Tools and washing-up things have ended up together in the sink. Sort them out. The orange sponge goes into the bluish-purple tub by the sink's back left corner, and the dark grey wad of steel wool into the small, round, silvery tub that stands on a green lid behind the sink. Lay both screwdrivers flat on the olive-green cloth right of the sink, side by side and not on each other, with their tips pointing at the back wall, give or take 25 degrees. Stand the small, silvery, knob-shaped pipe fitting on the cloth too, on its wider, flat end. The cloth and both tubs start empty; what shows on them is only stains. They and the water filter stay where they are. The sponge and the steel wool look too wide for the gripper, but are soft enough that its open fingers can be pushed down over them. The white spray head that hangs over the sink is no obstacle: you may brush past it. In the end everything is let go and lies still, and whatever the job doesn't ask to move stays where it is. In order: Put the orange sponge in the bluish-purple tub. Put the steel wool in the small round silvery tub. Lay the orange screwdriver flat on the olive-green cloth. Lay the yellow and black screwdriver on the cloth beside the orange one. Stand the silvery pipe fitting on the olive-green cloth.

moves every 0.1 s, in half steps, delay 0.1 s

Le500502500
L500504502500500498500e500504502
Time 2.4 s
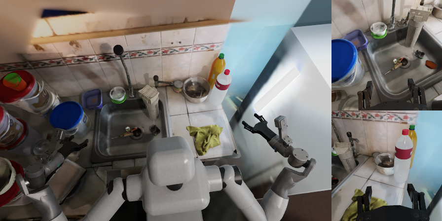C561 R601710356451524584587500550073e604741243 L388715332522558578596501472073e400716218

L501508506503502496500e497510504
L502512511503504494500e497516508
L504516515503504492500e494520511
L507518519506506491500e493524515
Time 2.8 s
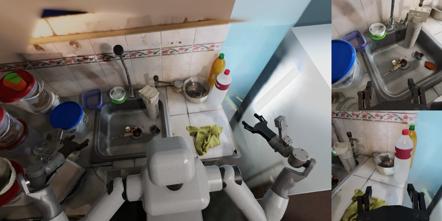C561 R601710356451524584587500550073e604741243 L388717333525557578595499470073e399718219

L509522522506508491500e493528517
L510524526506508489500e490530521
L515526531506510487500e490534525
L518530536506512487500e489536529
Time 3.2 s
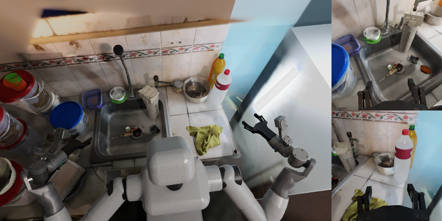C561 R601710356451524584587500550073e604741243 L390721338533552579593493465073e398724222

L526532539506514487500e489538531
L533534542506516487500e490538535
L539534545508516487500e489538539
L545534546508518487500e489538541
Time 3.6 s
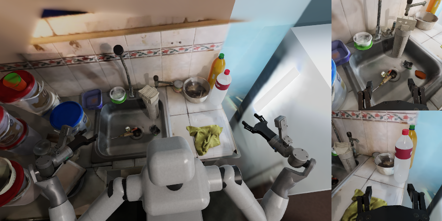C561 R601710356451524584587500550073e604741243 L396728346545545577589487455073e395731229

L551534549506520489500e488534547
L558532550506522491500e485532552
L566532552505524493500e485530554
L571532550505524493500e486526557
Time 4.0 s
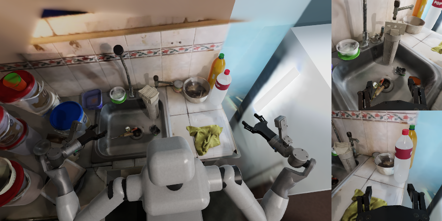C561 R601710356451524584587500550073e604741243 L406735356559538572580484443073e393738238

L575532549505526495500e486522559
L579532546504528499500e486518560
L582530540504528501500e486512560
L583530536504528501500e486508560
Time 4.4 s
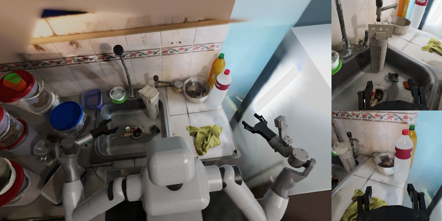C561 R601710356451524584587500550073e604741243 L422742365572534561568484428073e390742250

L582534532503528505500e488504561
L579536525503528507500e488500561
L576536521503528509500e486494559
L570540516502528511500e486490557
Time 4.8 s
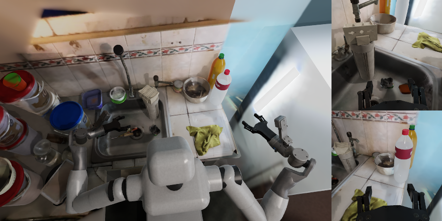C561 R601710356451524584587500550073e604741243 L438749371581536546553489416073e388742262

L565542511502526514500e487486555
L556544505501526516500e487482551
L546546502501524516500e488478549
L537548498499522516500e488476545
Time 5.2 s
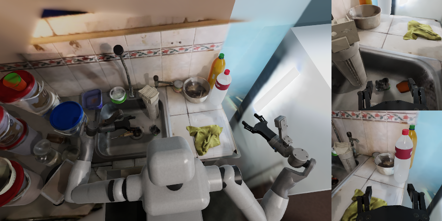C561 R601710356451524584587500550073e604741243 L451758372585543531537494407073e385739272

L529550495499522518500e489474541
L519550493501520518500e489472539
L510550491501518518500e490472533
L499552492499516520500e491472531
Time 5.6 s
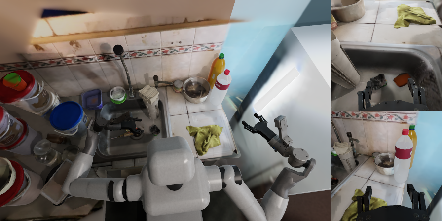C561 R601710356451524584587500550073e604741243 L457768371582553519523498403073e383734280

L493548491499516520500e493472529
L488546490499516518500e494472525
L482542489499512518500e493472519
L475540490497510518500e493472515
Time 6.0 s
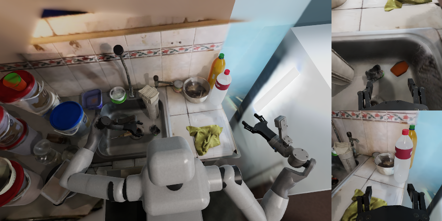C561 R601710356451524584587500550073e604741243 L456778369576564509512500401073e382729285

L473536489497510516500e494476513
L473534491500508514500e496478512
L473528491500506512500e495480507
L475524492498506512500e497482508
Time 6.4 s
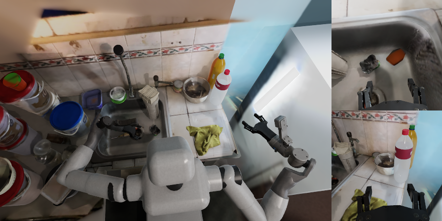C561 R601710356451524584587500550073e604741243 L452785366570572504505500400073e381725288

L477520494498504510500e497486508
L481516495499504508500e497488504
L484512497499502506500e497490504
L490506498e500494502
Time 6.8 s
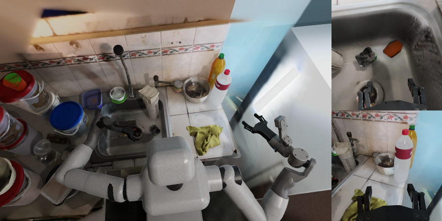C561 R601710356451524584587500550073e604741243 L448789365565576501502499400073e380722289

L494502501e500498500
L496500501
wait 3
L506506501500502500500e503502507
L530518501500510498500e510510524
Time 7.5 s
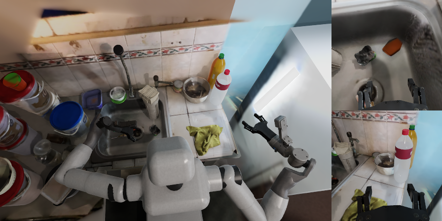C561 R601710356451524584587500550073e604741243 L447790365565576500502499400073e380722290

L560534502501522494500e522516550
L587548498501534494500e534518575
L598558494500542498500e547514593
L601564489504548503500e560506603
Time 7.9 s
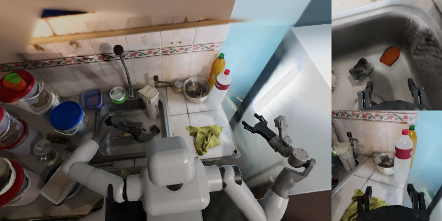C561 R601710356451524584587500550073e604741243 L460797364566574489483500401073e386724300

L589566487505552507500e570494605
L571562486506554511500e578484602
L546556493509554518500e582472593
L522548502513550520500e580466580
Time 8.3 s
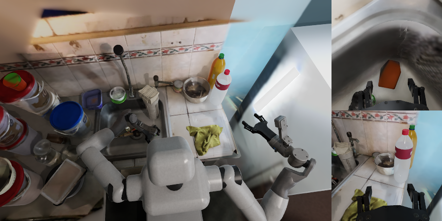C561 R601710356451524584587500550073e604741243 L477810361555578469448502414073e399723320

L504536511513542520500e571464563
L492524513509532518500e555470544
L492514511506518511500e536480526
L495506507503506507500e514490511
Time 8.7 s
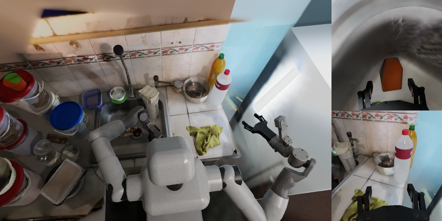C561 R601710356451524584587500550073e604741243 L479816362536586463427500431073e412717332

L498502502
hold
hold
hold
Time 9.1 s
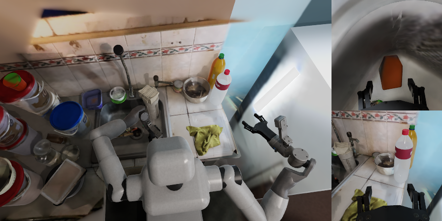C561 R601710356451524584587500550073e604741243 L478817363533587463426500432073e413716333

L501510494
L502520486
L506526479
L505518483
L504518488
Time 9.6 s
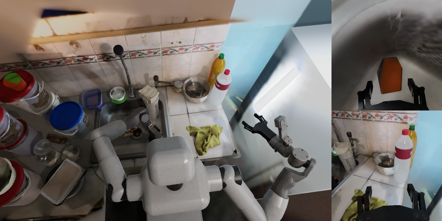C561 R601710356451524584587500550073e604741243 L478820361533587463426500432073e414718333

L505524493e515500509
L506530491e517502509
L501526494
L501518496
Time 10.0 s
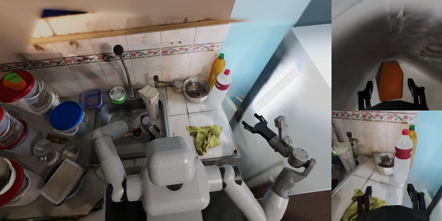C561 R601710356451524584587500550073e604741243 L480824359533587463426500433073e416718334

L501510496
L502506498
L502504498500500498460
L500504498500500498460
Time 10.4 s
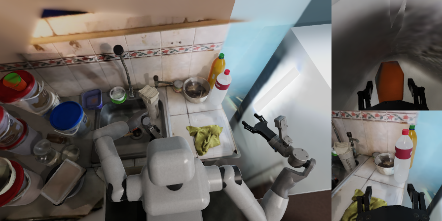C561 R601710356451524584587500550073e604741243 L480826359533587463426500433067e416719334

L498502498500500500460
L498502498498500500460
L498502498498500500460
L500502498500500500460
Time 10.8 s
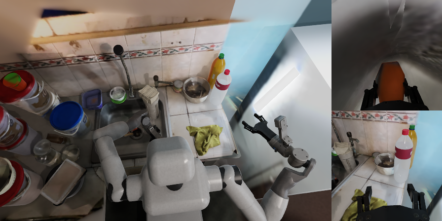C561 R601710356451524584587500550073e604741243 L480826359534587463426500433047e416719334

L500488500
L498476502
L497468506
L499474506
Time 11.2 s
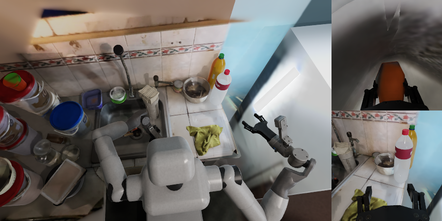C561 R601710356451524584587500550073e604741243 L479824359533587463426499433047e415718334

L501474506e499474506
L499470506e499470506
L497468508
L499476504
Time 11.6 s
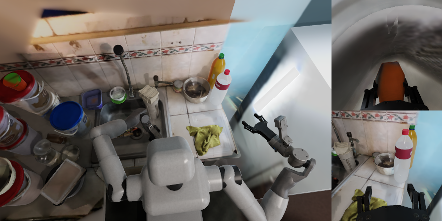C561 R601710356451524584587500550073e604741243 L479819360534587463426500433047e414714334

L500488502
L502494500
L500496500
hold
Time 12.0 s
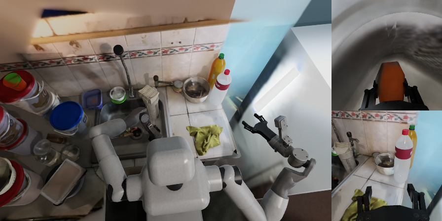C561 R601710356451524584587500550073e604741243 L479817360533587463426500433047e414712334

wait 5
L501498504500496500490e498500500
L500496510502488498490e487496494
L499494518507476495490e472490485
L495490528512464492490e456484474
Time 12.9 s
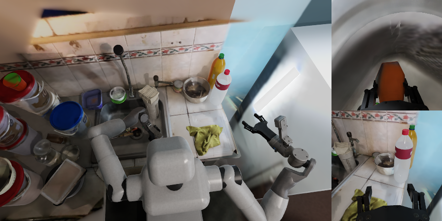C561 R601710356451524584587500550073e604741243 L479816361537587466431502428047e411711333

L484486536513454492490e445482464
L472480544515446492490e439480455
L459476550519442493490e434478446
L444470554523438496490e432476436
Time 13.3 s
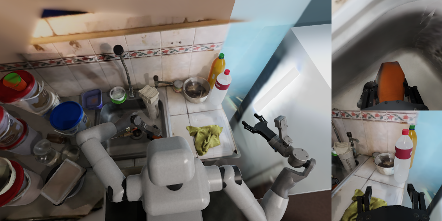C561 R601710356451524584587500550073e604741243 L476812370550586492460514409047e400708325

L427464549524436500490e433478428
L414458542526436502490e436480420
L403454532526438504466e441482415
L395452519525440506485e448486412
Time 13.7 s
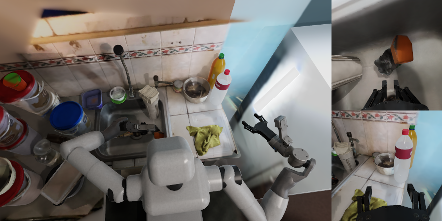C561 R601710356451524584587500550073e604741243 L460805382544584531505532405008e388703311

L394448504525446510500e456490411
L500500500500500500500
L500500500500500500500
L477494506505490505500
